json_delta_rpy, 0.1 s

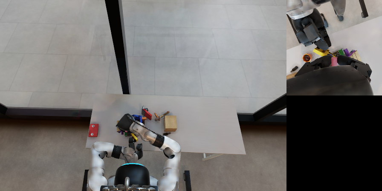R 284 48 183, -19 -1 -98, 36 93 -8, 11, tips -19 80 126, -19 96 121, -51 43 53. L 253 27 110, 98 20 0, 0 1 -100, 23, tips 19 66 126, 15 91 124, 47 33 51. Camera 31 -30 1110, 45 -1 -89, 0 -100 2

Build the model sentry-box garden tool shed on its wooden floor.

{"right": {"position": {"x": 0.6, "y": 0.8, "z": -1.9}, "grip": 0.00}, "left": {"rotation": {"roll": -0.1, "pitch": -0.1, "yaw": -0.1}, "grip": 0.00}}
